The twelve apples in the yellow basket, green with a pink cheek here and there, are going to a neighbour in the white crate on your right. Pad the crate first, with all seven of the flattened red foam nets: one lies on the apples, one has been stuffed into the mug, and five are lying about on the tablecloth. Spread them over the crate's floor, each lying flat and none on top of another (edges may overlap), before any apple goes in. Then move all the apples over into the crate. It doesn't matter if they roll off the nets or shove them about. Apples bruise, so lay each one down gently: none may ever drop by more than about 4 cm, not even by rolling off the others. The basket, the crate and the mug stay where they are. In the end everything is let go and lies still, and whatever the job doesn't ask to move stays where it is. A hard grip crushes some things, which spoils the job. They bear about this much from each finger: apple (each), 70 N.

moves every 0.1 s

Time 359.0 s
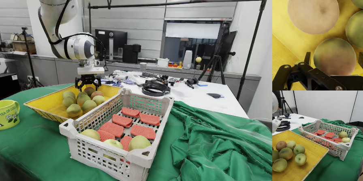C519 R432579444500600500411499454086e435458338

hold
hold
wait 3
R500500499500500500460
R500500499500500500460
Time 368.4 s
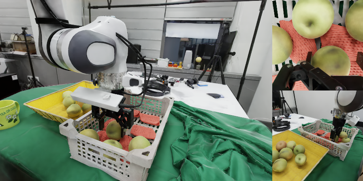C519 R485574346499600500408500538081e448415296

hold
hold
hold
hold
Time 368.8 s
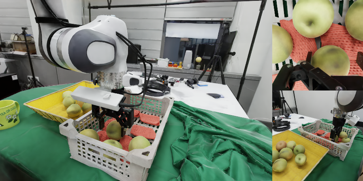C519 R485574346499600500408500538081e447414295

R500487499
R500475499
R493456509
R486442518
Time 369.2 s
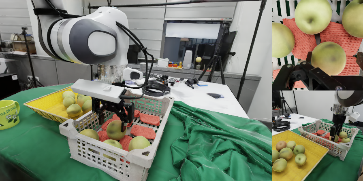C519 R484567347499600499407499538081e444412291

R477449527
R471461534
R468476537500500499500
R477490528
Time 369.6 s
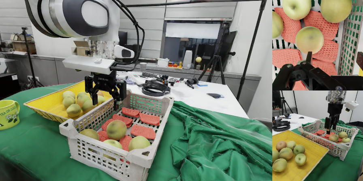C519 R476554356499600501407499536081e436407284

R477498527
R475503528
R470504532
R475506528
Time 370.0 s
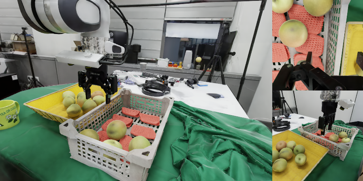C519 R468552363499600501406498535081e434407285

R473508528
R471509529
R467509531
R473509527
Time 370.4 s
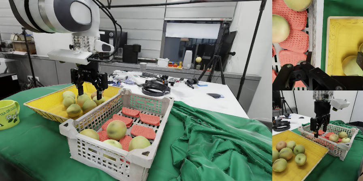C519 R458552370498600501406498535081e433408287

R472512528499501499500
R471515528
R467517531
R473516526
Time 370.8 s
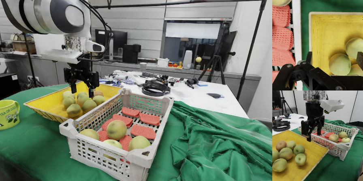C519 R449553376498600501406498535081e432409291

R472520527499501499500
R474523527
R474525527
R476525526
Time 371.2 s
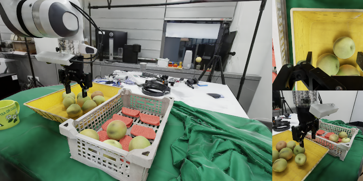C519 R441556381498600500406499534081e431411296

R482522522
R486521520
R489520518
R490519517
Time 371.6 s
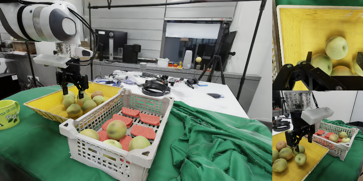C519 R436559384498600499406499534081e431413300

R491519516501501498500
R492518516
R492518515
R492518515
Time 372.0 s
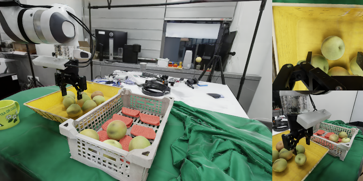C519 R434561386498600498406499534081e431415303

R493517514
R496515513
R498514511
R499513510
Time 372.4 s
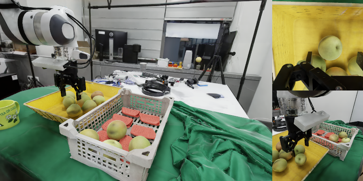C519 R432562387498600498406499534081e431416304

R500512510
R500512509
R500511508
R500508505
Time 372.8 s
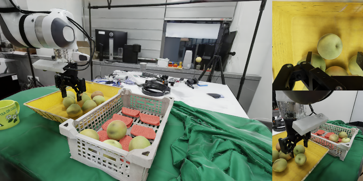C519 R432565389499600499406500535081e431417306

R500504503
hold
R501498500
R501497499
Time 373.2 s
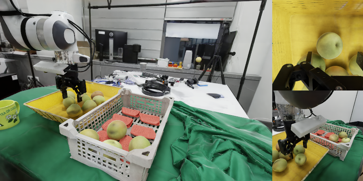C519 R432566390500600500406500535081e431418308

R500498499
R500498498
R500498498
R500498498
R500498498
R500498498
R500498498
R501508497
R501517496
R501525497
R500530498
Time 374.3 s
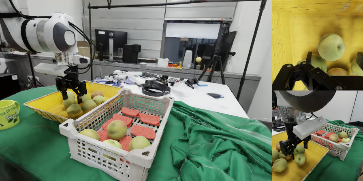C519 R433568389500600500406500535081e432419309

R499530500
R499525501
R499521502
R500517504
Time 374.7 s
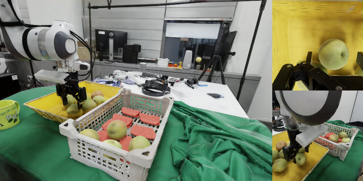C519 R433574388500600499406500535081e432421312

R500516504
R500516505
R500517505
R500517505
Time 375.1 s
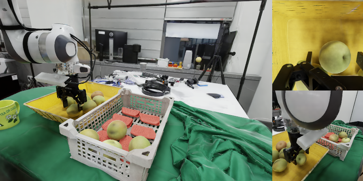C519 R433576388500600499406500535081e432423314

R500515505
R500512506
R500509506
R500508506
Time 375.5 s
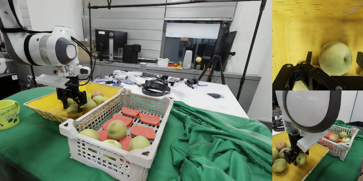C519 R433578388500600499406500535081e432424315

R500507505
R500507504
R500507504
R500506503
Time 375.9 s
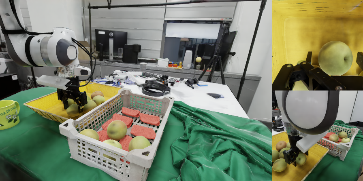C519 R433579389500600499406500535081e433425316

R500503502
hold
hold
hold
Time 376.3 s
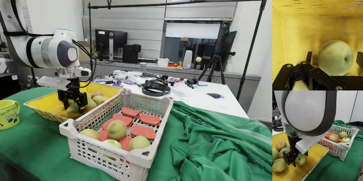C519 R433580389500600500406500535081e433426317

R500498499
R500498498
R500498498
R500498498
R500498498
R500498498
R500498498
R500498498500500500460
R500499498500500500460
R500499498500500500460
